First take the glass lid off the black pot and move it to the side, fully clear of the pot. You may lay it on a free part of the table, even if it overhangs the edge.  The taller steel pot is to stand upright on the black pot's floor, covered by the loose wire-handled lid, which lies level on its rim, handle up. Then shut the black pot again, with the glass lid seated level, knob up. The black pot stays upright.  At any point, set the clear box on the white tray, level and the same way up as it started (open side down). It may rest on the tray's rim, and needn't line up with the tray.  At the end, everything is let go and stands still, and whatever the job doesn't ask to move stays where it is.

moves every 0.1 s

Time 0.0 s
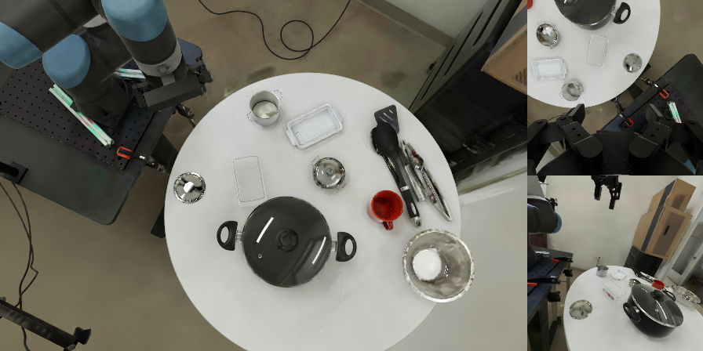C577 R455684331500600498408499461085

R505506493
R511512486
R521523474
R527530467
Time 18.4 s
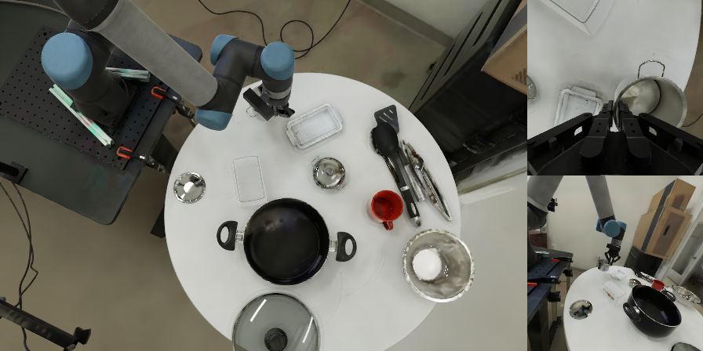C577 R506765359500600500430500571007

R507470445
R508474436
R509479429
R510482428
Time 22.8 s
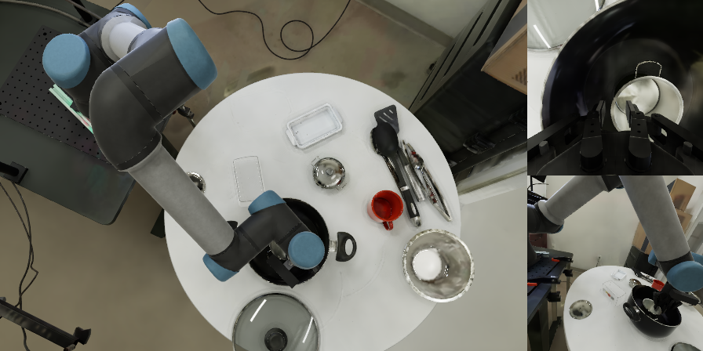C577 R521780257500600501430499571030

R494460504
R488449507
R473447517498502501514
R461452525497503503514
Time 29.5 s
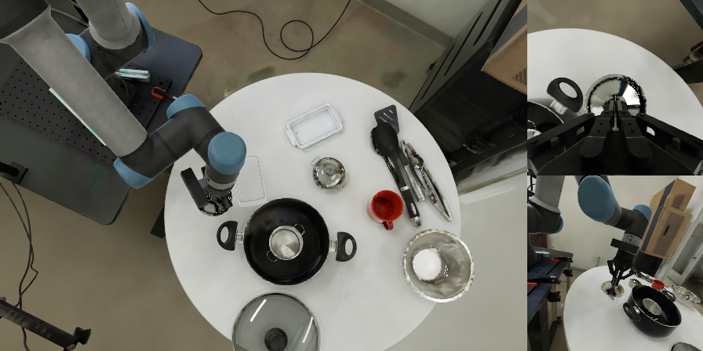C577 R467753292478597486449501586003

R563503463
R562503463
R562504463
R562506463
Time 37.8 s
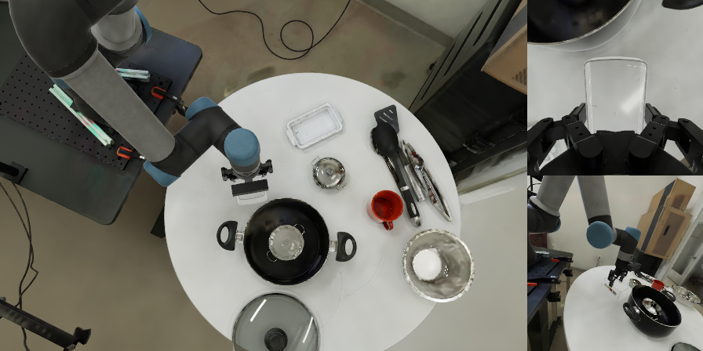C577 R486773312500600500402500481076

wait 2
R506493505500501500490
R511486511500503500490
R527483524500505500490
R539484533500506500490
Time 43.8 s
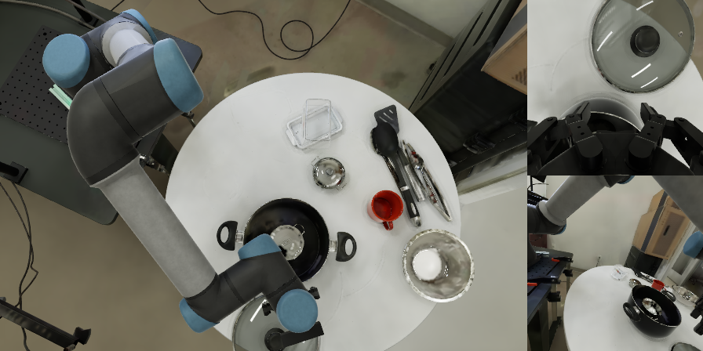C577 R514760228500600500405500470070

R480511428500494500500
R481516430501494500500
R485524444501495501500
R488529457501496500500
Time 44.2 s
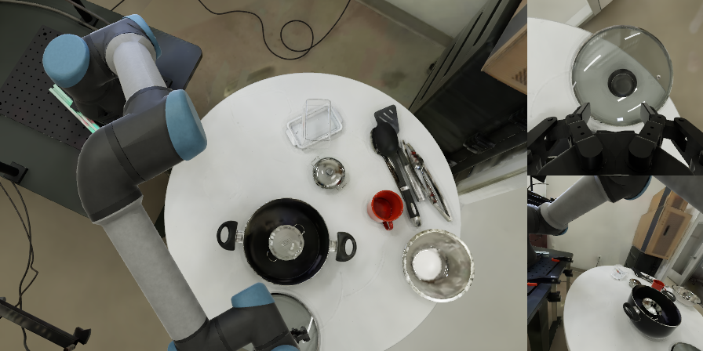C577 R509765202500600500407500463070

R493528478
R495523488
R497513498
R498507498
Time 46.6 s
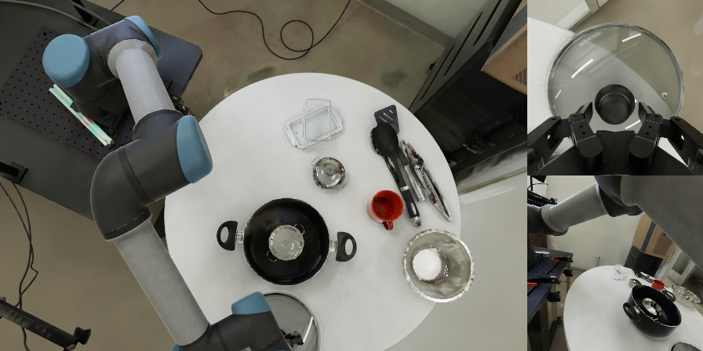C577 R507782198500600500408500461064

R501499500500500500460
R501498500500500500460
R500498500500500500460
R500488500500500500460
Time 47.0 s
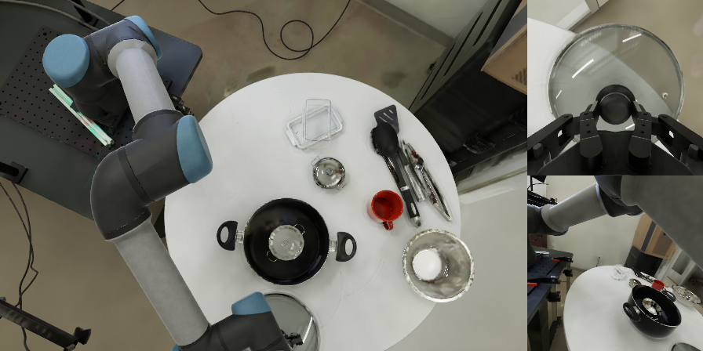C577 R507782198500600500408500461044

R501477500500500500460
R501470500500500500460
R501468499
R502475498
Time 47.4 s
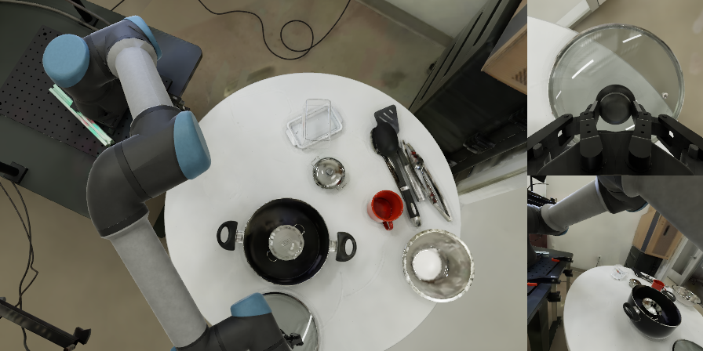C577 R506776199499600502408500461044

R502482497
R502487497
R502488497
R502488497
R502488497
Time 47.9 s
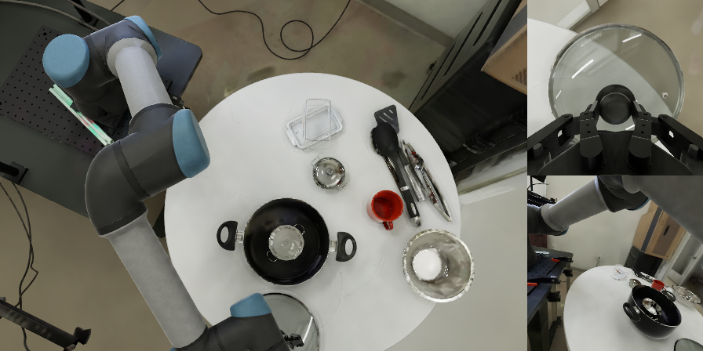C577 R507774198500600501408500461044

R502491497
R501494498
R501496499
hold
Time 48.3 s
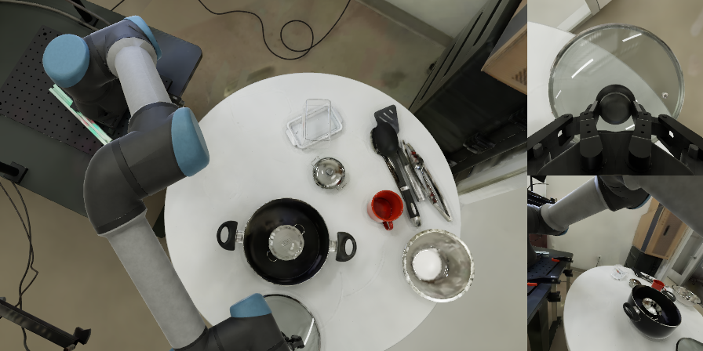C577 R507772198500600500408500461044

hold
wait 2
R500490500
R500479500
R501460501
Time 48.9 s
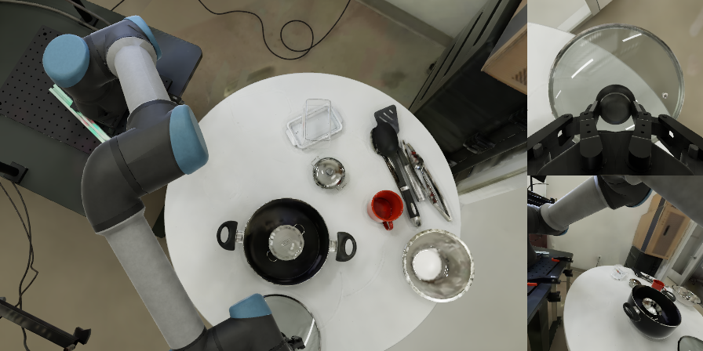C577 R507768198500600501408500461044

R501448502
R502438513
R503436522
R506447541
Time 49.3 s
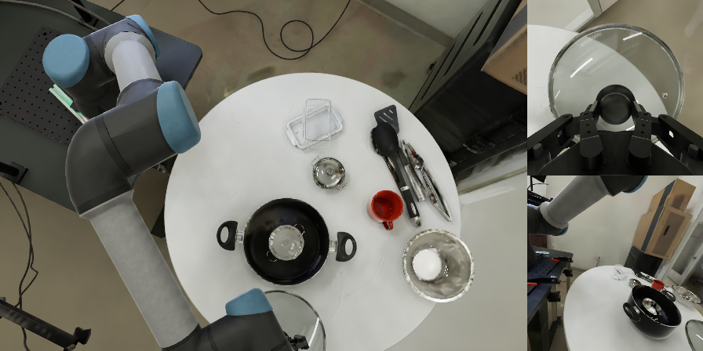C577 R507747203500600500408500461044

R507460552
R508483566
R509495570
R510508574
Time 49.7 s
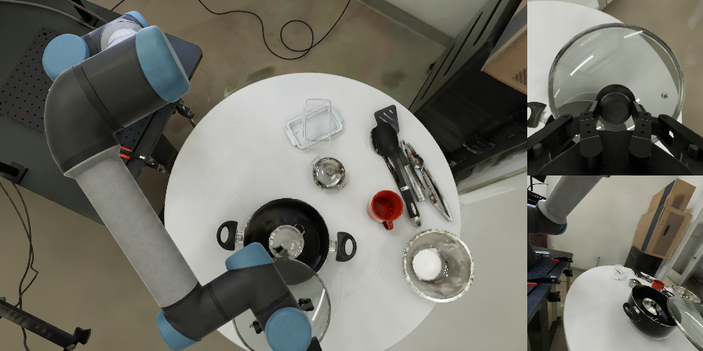C577 R509740226500600500408500461044

R510511574
R510514573
R509515572
R508517563
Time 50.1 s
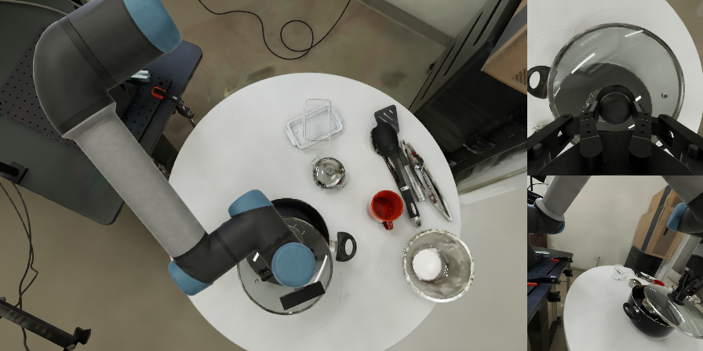C577 R512745252500600500408500461044

R507517555
R505516536
R503514523
R501509508
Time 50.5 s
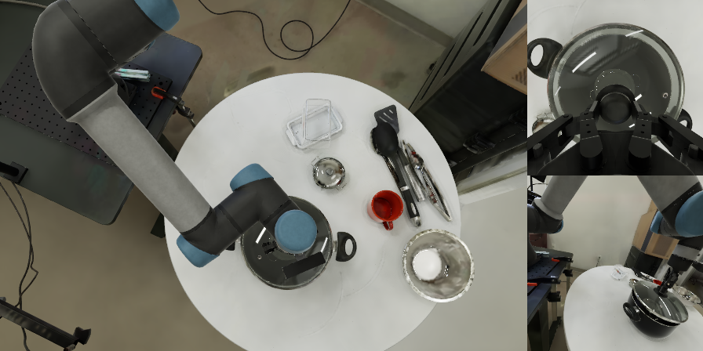C577 R513749264500600500408500461044

R500506504
R500503501
R499503501
R499503501
R499503501
R500502500
R500502500
R500508501
R500514501
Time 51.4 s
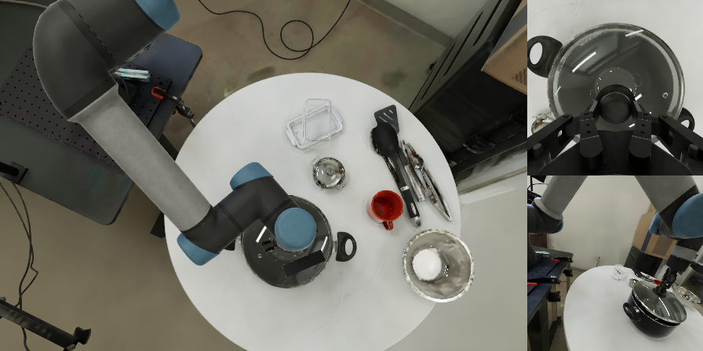C577 R513751265500600500408500461044

R500516501
R499514501
R499513501
R499514501
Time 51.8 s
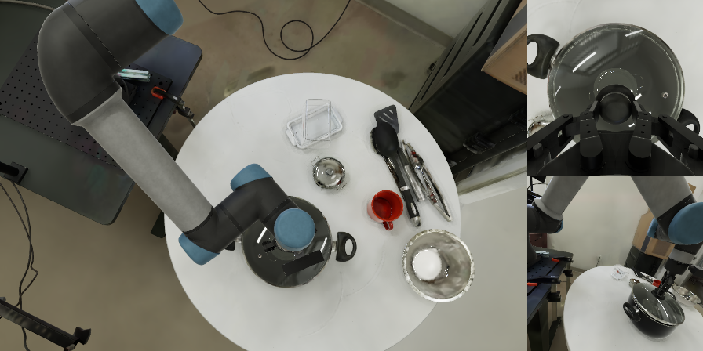C577 R513754265501600500408500461044

R499511501
R499508501
R499505501
R499505501
R499505501
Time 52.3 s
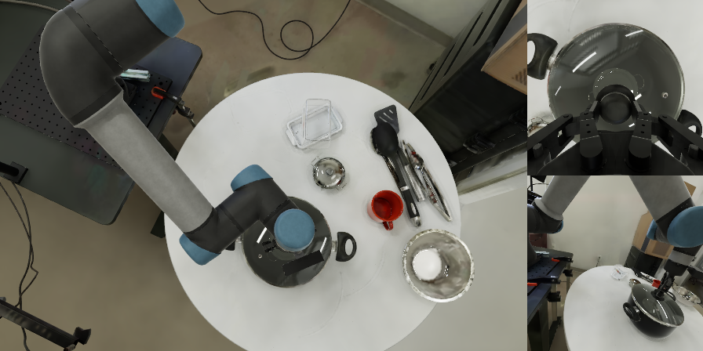C577 R513756265500600500408500461044

R499505501
R499504501
R500502500
hold
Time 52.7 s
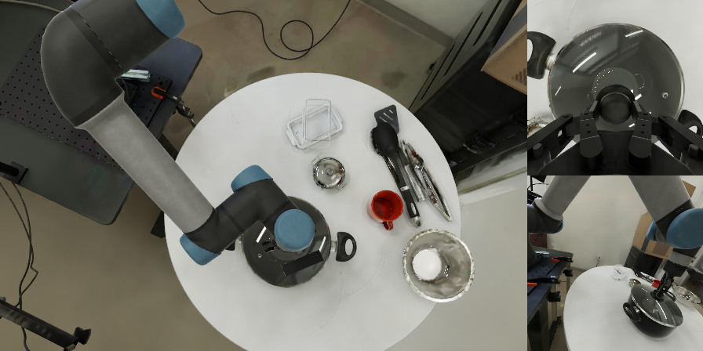C577 R513756265500600500408500461044

hold
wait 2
R500500500500500500540
R500500500500500500540
R500489500500500500540
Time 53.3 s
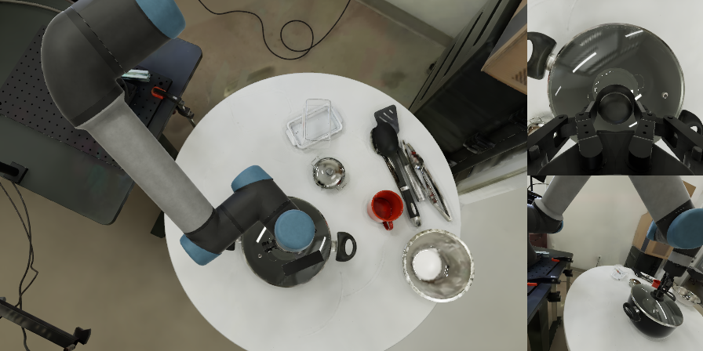C577 R513756265500600500408500461059

R500479500500500500533
R500463500500500500519
R500455500500500500507
R501457499
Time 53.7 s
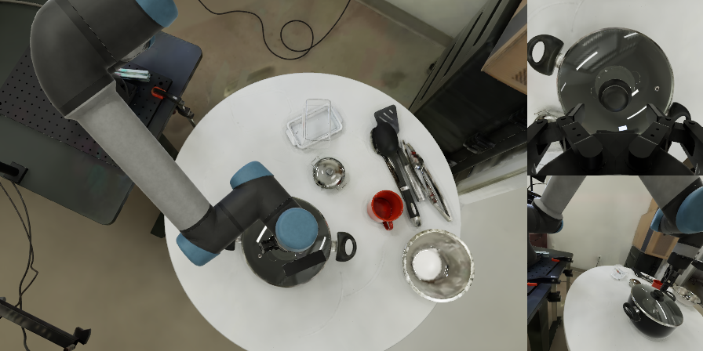C577 R513746266499600501408500461084

R501466499
R501479499
R501486499
R501492499
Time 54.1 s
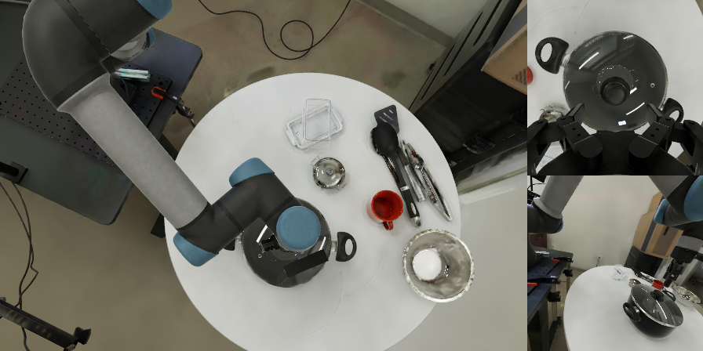C577 R513741266499600501408500461084

R501492499
R501493499
R501493499
R500495499
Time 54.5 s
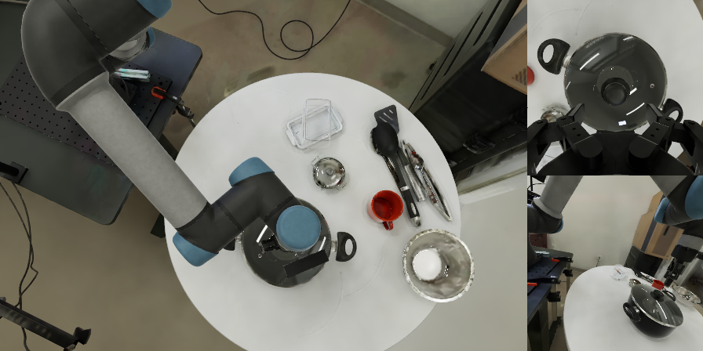C577 R513740266499600501408500461084

R500497500
R500498500
hold
hold
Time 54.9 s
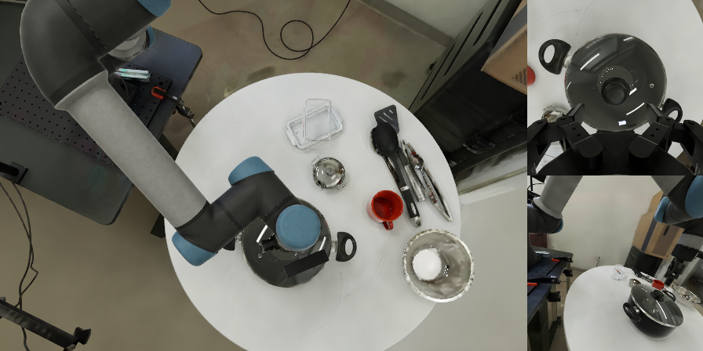C577 R513739266500600501408500461084

hold
hold
hold
hold
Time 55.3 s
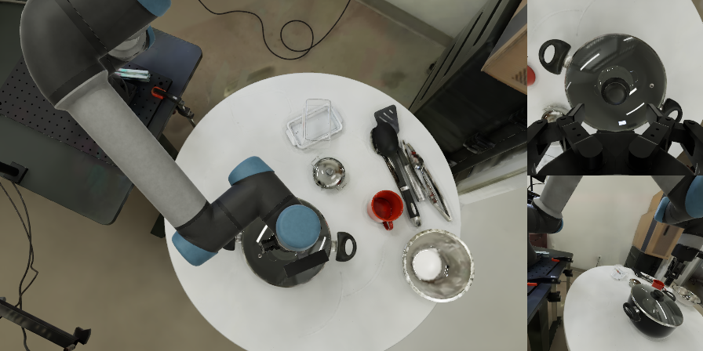C577 R513739266500600501408500461084

hold
hold
hold
hold
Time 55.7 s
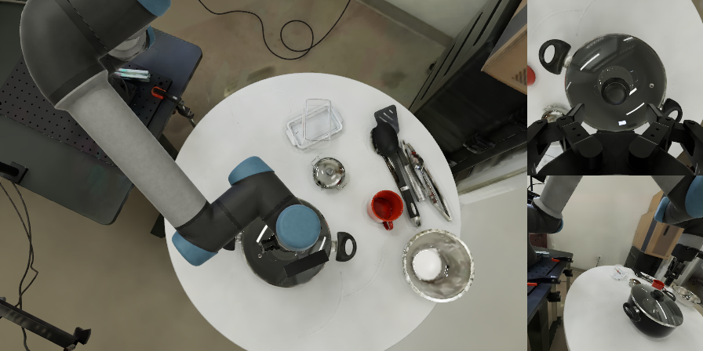C577 R513739266500600501408500461084

hold
hold
hold
hold
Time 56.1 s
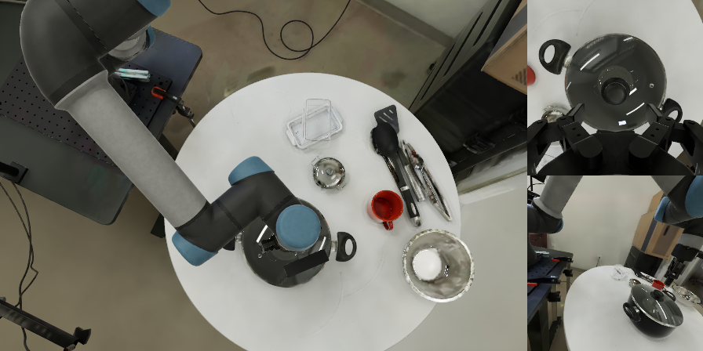C577 R513739266500600501408500461084

done
